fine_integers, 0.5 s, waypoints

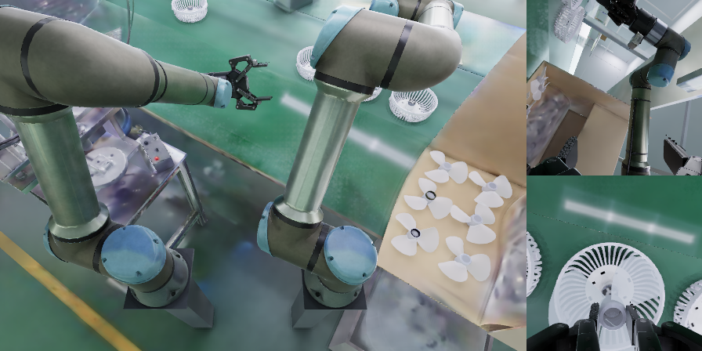R 721 -420 123, 1 -1 -100, 31 95 0, 30. L 479 -61 250, -7 -98 17, 49 12 86, 88. Camera -210 -40 864, 53 -1 -85, 0 -100 1
72071,-42002,12324,4836,30953,-82,2980,47904,-6114,25023,13787,3035,-4767,8760

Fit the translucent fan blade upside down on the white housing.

71854,-42048,8875,4849,30969,-82,10,47904,-6114,25013,13772,3031,-4767,8760
